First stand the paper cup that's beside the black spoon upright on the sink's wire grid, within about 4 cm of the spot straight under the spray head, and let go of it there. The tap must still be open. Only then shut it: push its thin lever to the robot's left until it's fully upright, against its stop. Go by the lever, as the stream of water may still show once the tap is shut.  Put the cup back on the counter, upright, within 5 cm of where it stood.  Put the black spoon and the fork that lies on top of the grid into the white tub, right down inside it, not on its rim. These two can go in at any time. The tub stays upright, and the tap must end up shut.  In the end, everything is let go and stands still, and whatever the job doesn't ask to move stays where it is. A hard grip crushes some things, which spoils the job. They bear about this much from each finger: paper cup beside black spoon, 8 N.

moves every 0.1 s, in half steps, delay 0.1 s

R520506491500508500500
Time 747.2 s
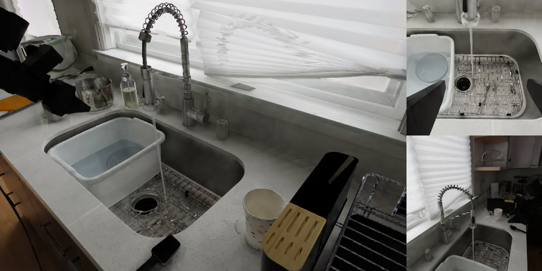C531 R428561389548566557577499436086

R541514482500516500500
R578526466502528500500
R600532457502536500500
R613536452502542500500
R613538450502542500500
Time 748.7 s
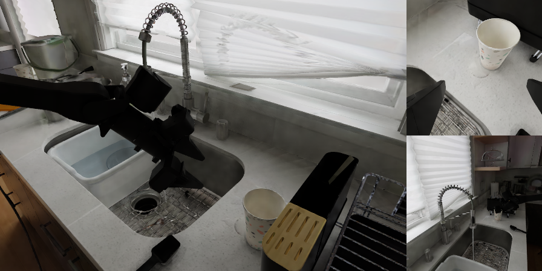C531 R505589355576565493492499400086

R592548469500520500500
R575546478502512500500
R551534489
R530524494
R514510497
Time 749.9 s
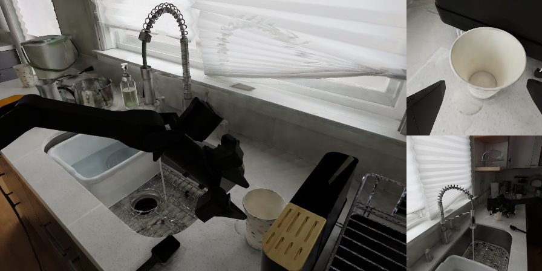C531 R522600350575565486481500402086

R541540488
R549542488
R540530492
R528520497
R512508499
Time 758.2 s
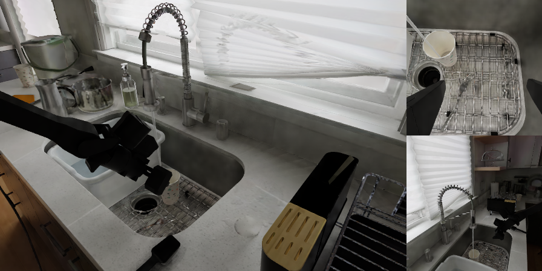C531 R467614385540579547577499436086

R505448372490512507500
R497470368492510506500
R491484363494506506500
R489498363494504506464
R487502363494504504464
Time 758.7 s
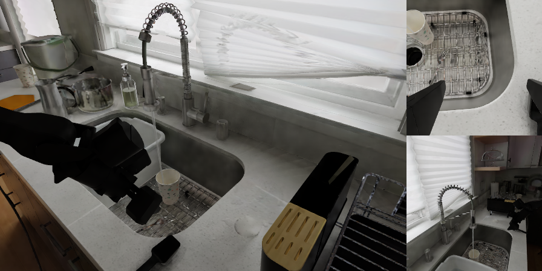C531 R467606355539584539572499431078

R485504365494504504479
R487504365496504504500
R495530400496502504506
R501554432
R505554472
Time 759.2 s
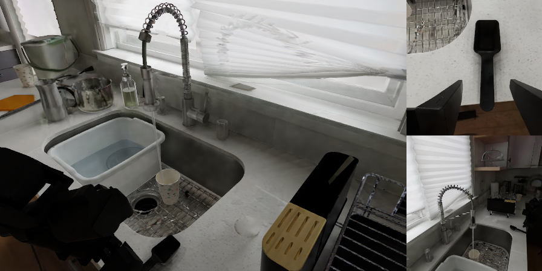C531 R464612324537586534570498429049

R506540492
R504520504
R500508502
hold
hold
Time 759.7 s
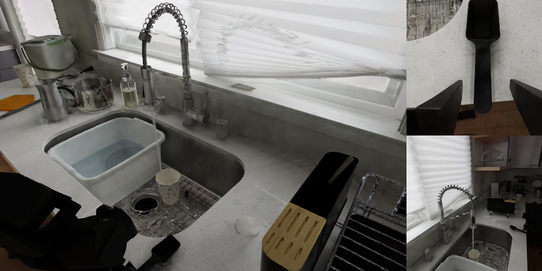C531 R465617323537586535571498429049

R500520500500502498500
R500540500502506496500
R500544500
R500538500
R500520500500500500460
R500508502500500500460
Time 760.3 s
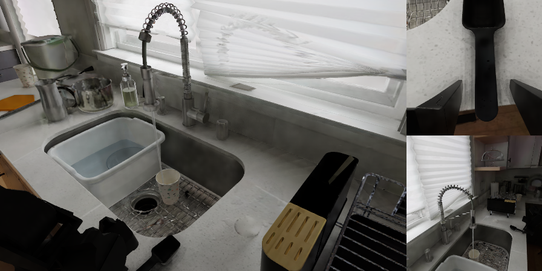C531 R464625323539585535569498427035

R500502500500500500465
R500502500500500500482
R500500498500500500482
R498502500500500500482
hold
hold
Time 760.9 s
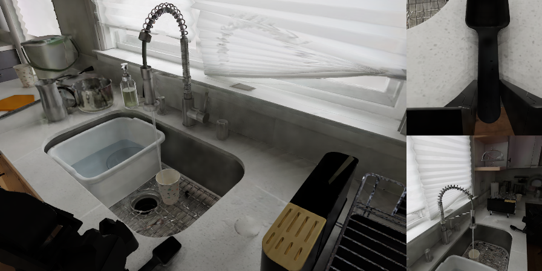C531 R465625323540585535568498427019

hold
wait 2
R500472500
R498448500
R504418502
R502406504
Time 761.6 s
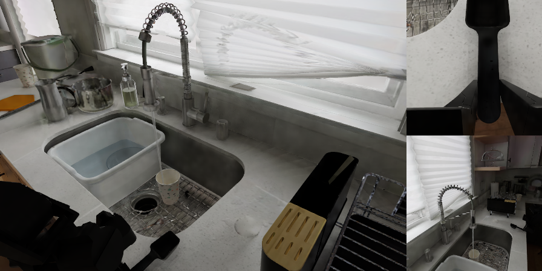C531 R464617323539585535569498427019

R502422504
R500450502
R500478500
R502490500
hold
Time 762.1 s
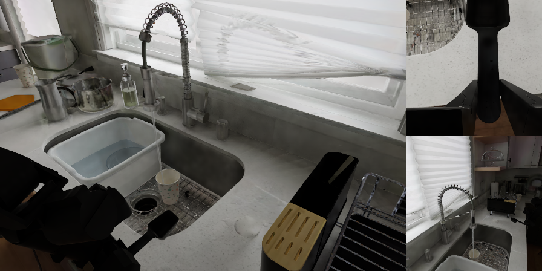C531 R464606324539585535569498427019

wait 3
R513496523502498498490
R522494545504500496490
R540490582508498490490
R551490605511500489490
R558486619513498489490
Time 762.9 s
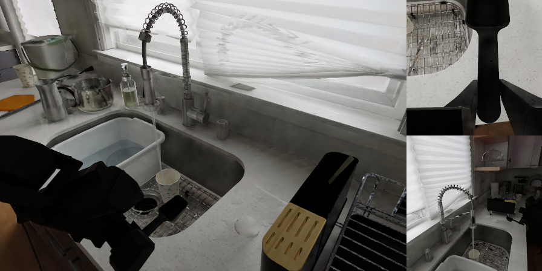C531 R472604338543581539569498428019

R560484621513498487490
R560486621515500487490
R560486621515500487490
R558486623513498487490
R556488623513498487490
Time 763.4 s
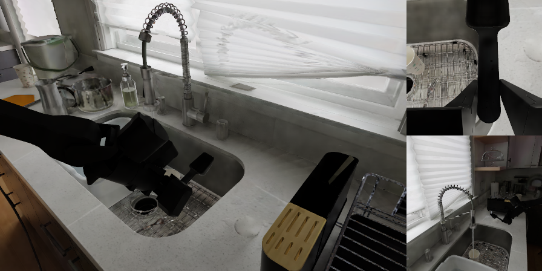C531 R485602366551572547569498428019

R552494625515498487490
R550496627515496487490
R546500626515494485490
R542502628517494483490
R535510630519492483490
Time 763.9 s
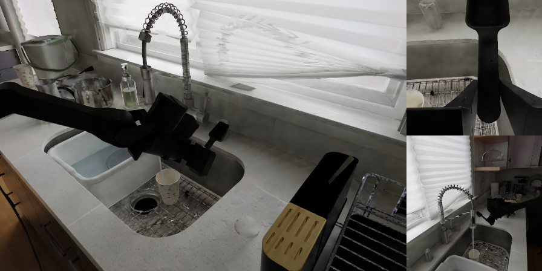C531 R499602401557558558572498431019

R529514632519490485490
R523520631519488485490
R521520631519488483490
R516520627519490485490
R510518623517490485490
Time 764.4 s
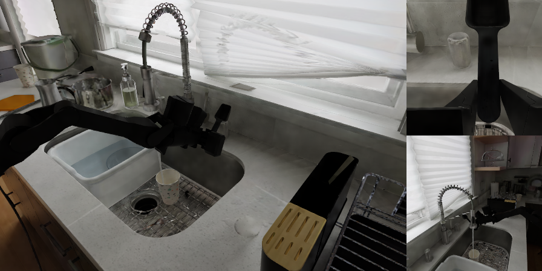C531 R505607431558541570578498437019

R489514606512488491490
R472508587508488494490
R471504555502492498490
R478500535
R489502515
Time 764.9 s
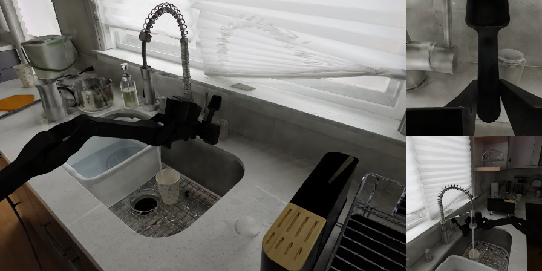C531 R501611453554533578583498444019

R498500504
hold
hold
hold
hold
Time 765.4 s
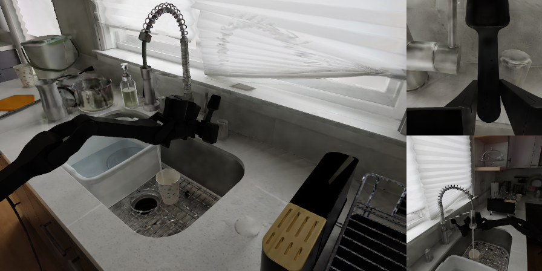C531 R500611453554533577582498443019

R496502502
R494500506
R494500506
R496494504
R496498502
R496498504
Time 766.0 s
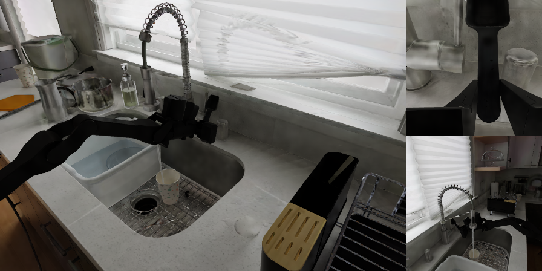C531 R499612454554533578583498444019

R496498506
R496498506
R496496504
R496498504
R494498506
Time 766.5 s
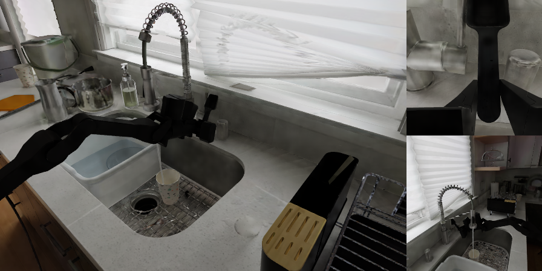C531 R498611455554533577582498443019

R494500506
R494500506
R492498508
R490498507
R494498506
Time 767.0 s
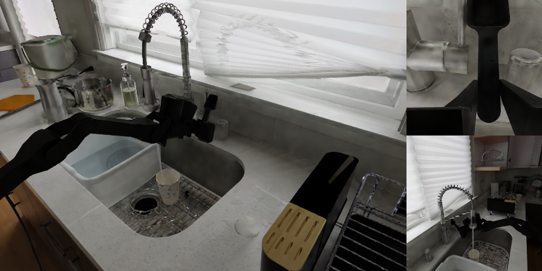C531 R498611456555533577582498442019

R494498508
R490498509
R488498509
R492500508
R492502508
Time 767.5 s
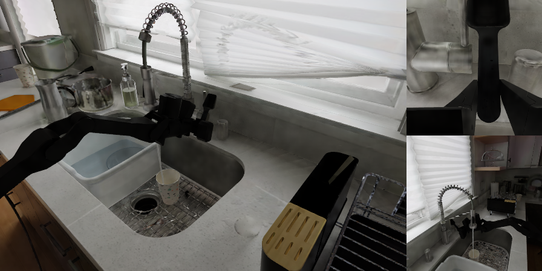C531 R497611457556533576581498442019

R489498511
R500500500
R500500500500500500490
R496500504
R496498504
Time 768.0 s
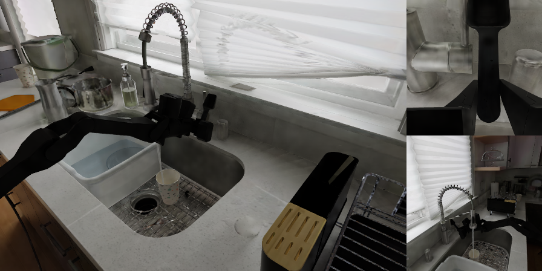C531 R497611457556533576581498442018

R496498504
R496500504
R509496482500502500490
R522496461500506500490
R534494420500512502490
R542492388498518504490
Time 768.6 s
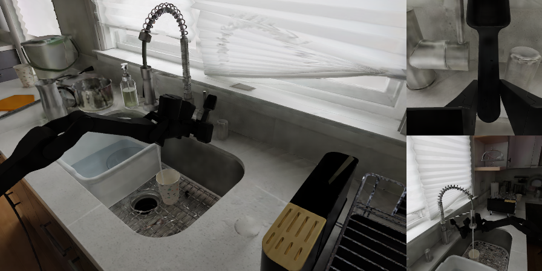C531 R498611453556534575580498441018

R498496378492514508490
R452498383485506511490
R424504390483502515490
R421500394483502515490
R421502392481502513490
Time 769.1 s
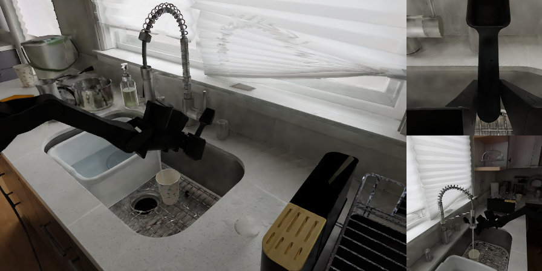C531 R490610424558546567576499435018

R417502392481500513490
R409502401481496515490
R402506411481494517490
R386508450477480515490
R377508484477468515490
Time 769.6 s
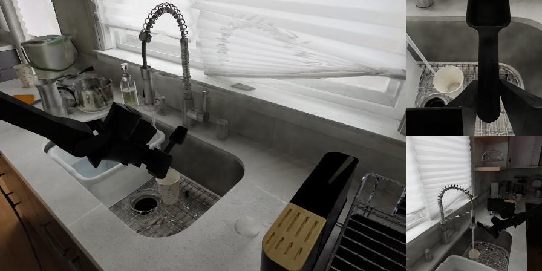C531 R466609401548563561579499439018

R376510530479458511490
R385510556480454509490
R392510575480452505490
R398510579482450503490
R402512583484450503490
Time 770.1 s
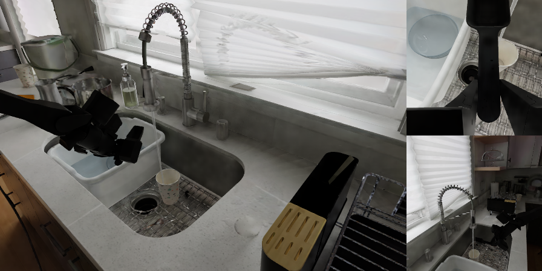C531 R436611412518577561597499474018

R405512587484448501490
R411514590484448499490
R417514592484446497490
R425516592486446495490
R431516593488446493490
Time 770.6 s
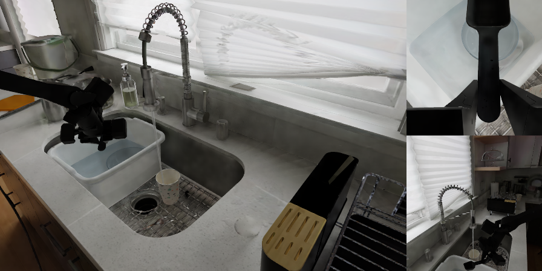C531 R413615435490585552598499521018

R444538581488446493490
R452558572488446493490
R472594547486450493490
R490616530486454491490
R501626514490464492490
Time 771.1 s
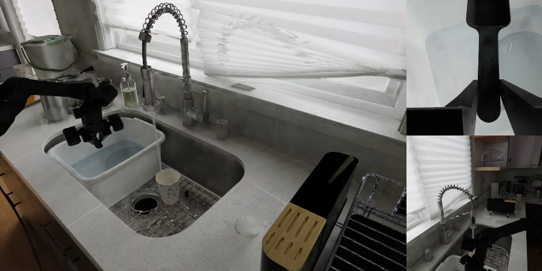C531 R400634453472591531575500566018

R506622506492474492490
R504612502492486492490
R504606502494492492490
R504598500494498494490
R506588500496498494490
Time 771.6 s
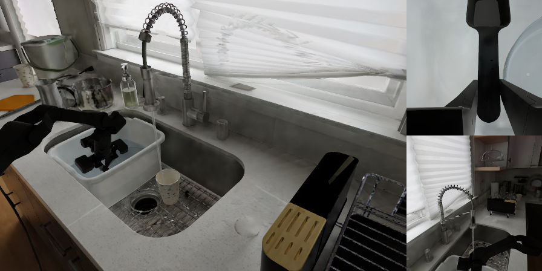C531 R399660453473594522565501576018

R504564500
R504542500
R504516502
R506504500
R504500500
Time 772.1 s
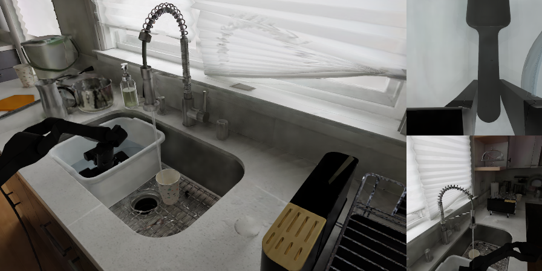C531 R399672452474595520564501577018

R504500500
R506500498
R506500500
hold
R502500500498500498514
R502500498498500498509
R502500500500500500508
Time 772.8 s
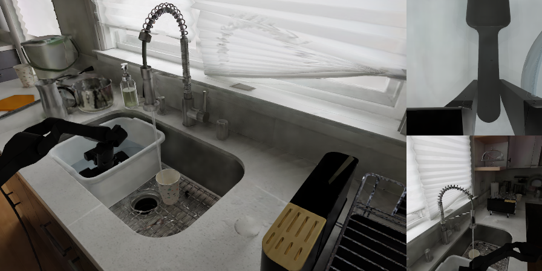C531 R399672452475595519564501577024

hold
hold
hold
hold
R502476500502502500500
R502452498
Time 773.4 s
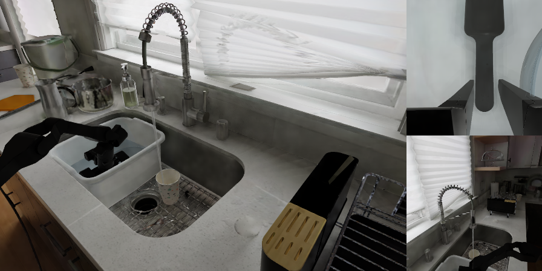C531 R400672452475595520564501577026

R506414498504504504500
R504386498506506506500
R505372490506516506500
R505370486506524506500
R505372478506538504500
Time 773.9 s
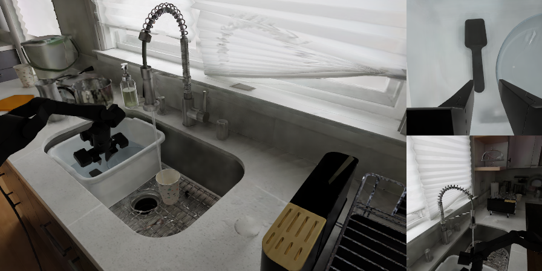C531 R401647452475593526570499572026

R505374472506546504500
R528398457508552504500
R549420444510554505500
R578454428512554505500
R594478421512550505500
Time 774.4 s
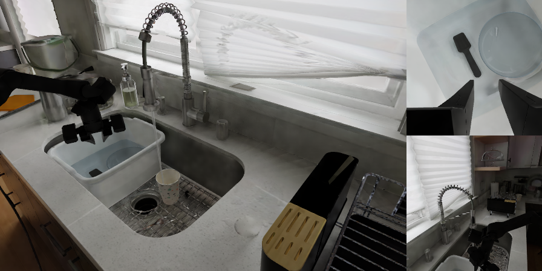C531 R409621443486590541593498536026

R600498415514546505540
R602504415514544503540
R600508417514544503540
R600506419514544501525
R602514423516544499512
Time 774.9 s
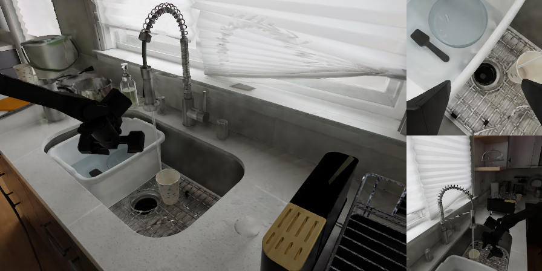C531 R434620422504584554600497496079

R606522429516544499500
R594556465520536497500
R582586498522530495500
R552606535520518495500
R535604556518510495500
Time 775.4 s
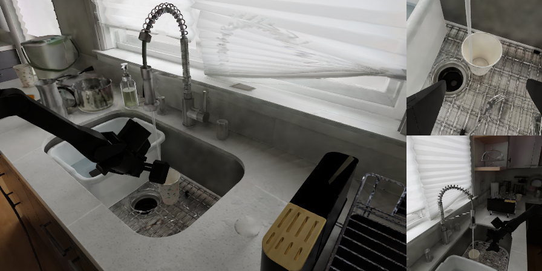C531 R457633413526574562593498464085

R521590557516506493500
R518576549514504495500
R512552533508502496500
R507534522504502498500
R501516510
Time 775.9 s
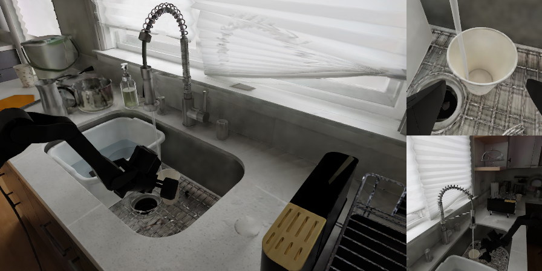C531 R462652423532566568591498460085

R502506502
hold
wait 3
R503514516
R508528532502498500500
R516538547
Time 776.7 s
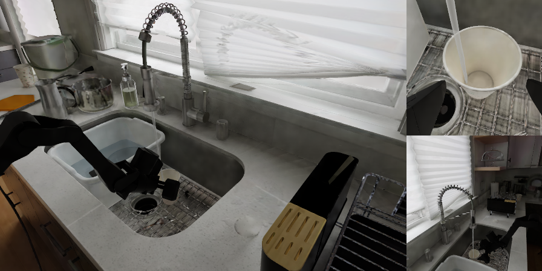C531 R463655426532565569591498459085

R520544547
R516532539
R513522527
R507510514
R504502504
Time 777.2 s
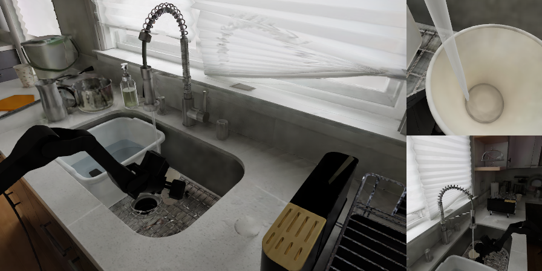C531 R467664435532565569592498460085

hold
hold
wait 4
R500500500500500500490
R500500500500500500490
hold
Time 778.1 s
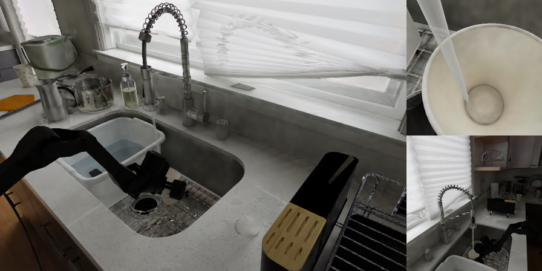C531 R467664435532565569592498460074

hold
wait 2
R504480496
R505462490
R511432479
R516410469
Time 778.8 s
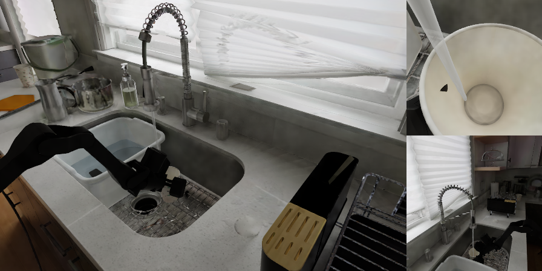C531 R468657433532565569591498459075

R520402457
R525406451
R522422457
R520436463
R511458477
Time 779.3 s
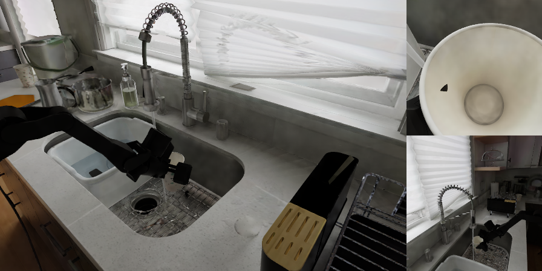C531 R473636424532565569591498459075

R507470484
R502488494
hold
hold
hold
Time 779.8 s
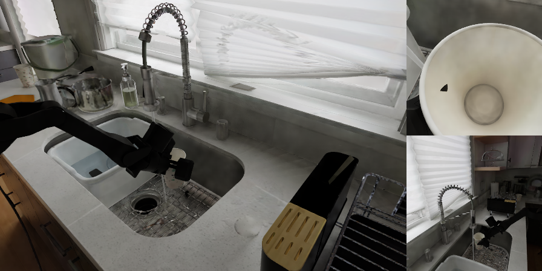C531 R475632421532565569591499459075

hold
R509482486500504500500
R515462475500508500500
R531432449500518500500
R537414436500524500500
R542400428500526500500
R544398426500526500500
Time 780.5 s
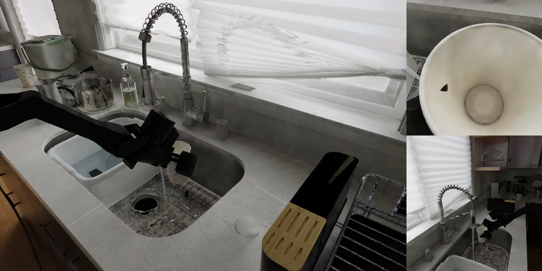C531 R481617412540565565586498449075

R552410419500532500500
R561422411500538502500
R571448403502546502500
R577470398502552500500
R581490396502556500500
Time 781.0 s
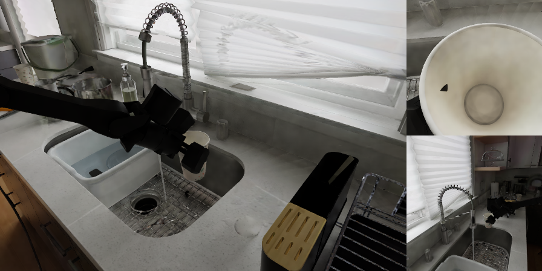C531 R498598387560565546561499421075

R583496398500558500500
R583498400502556500500
R583500398502556500500
R581500396502558500500
R579502400502556502500
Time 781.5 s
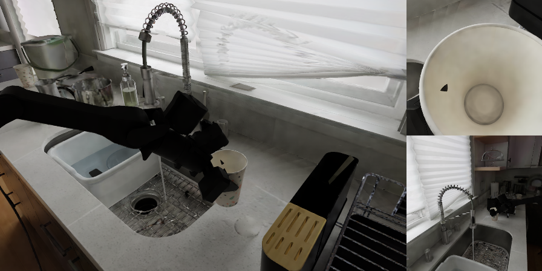C531 R517598364575565515521499402075

R568518415502546500500
R558534433500534500500
R540548458500520500500
R523550479500508500500
R514540491
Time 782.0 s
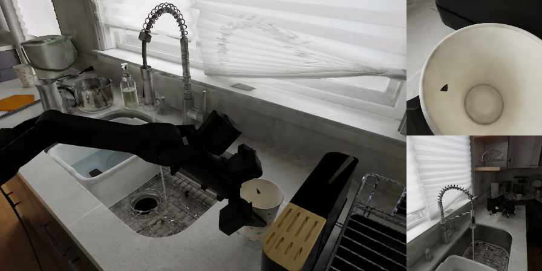C531 R531605348575565492490499400075

R510534493
R504518498
R502504500
hold
hold
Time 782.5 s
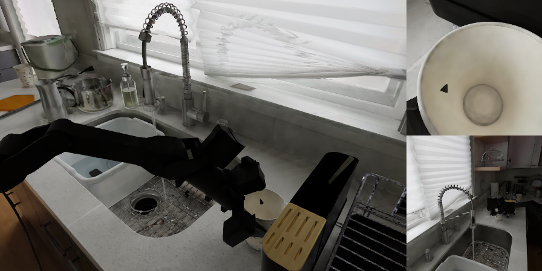C531 R533611347576565491490499401075

hold
hold
R500500500500500500511
R500500500500500500511
R500502500500500500506
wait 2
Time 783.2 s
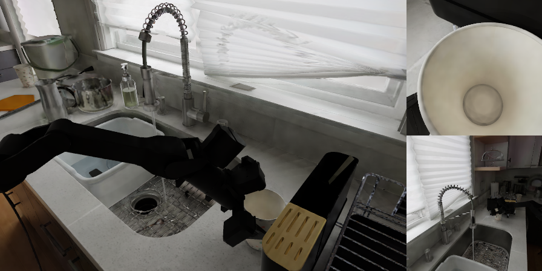C531 R533611347576565492490499401085

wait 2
R478484501
R460466504
R427446510500498502500
R405428517
R388446540502488508500
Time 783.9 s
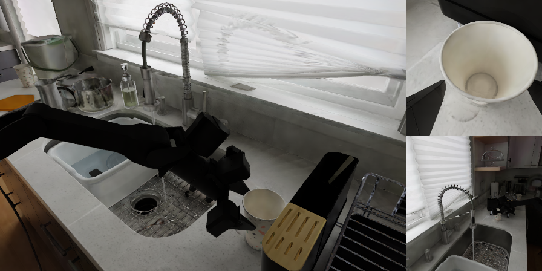C531 R522603348575565493491499400085

R385472560501478514500
R384494576499470518500
R386500582499468520500
R388504582497468520460
R386504582495468520460
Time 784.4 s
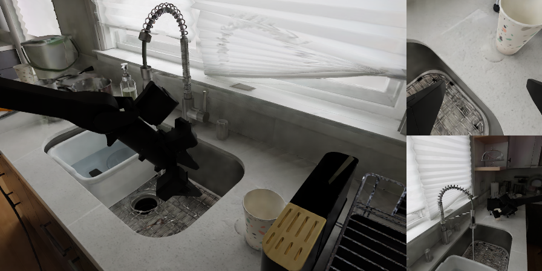C531 R494597365566575507512499401078

R386504582495468520470
R386504582495468520491
R390522578493470520508
R392540577491470522500
R413574566489476521500
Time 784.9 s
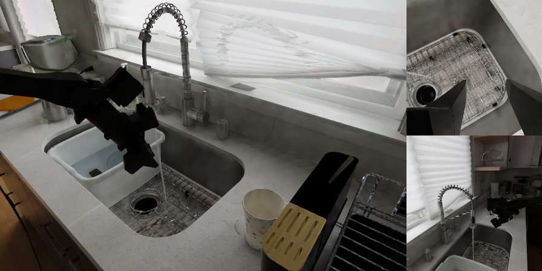C531 R466599386548585519539499408040

R431600553489480523500
R456624534489488521500
R475630521489492519500
R485636515489496517500
R487638513489496517500
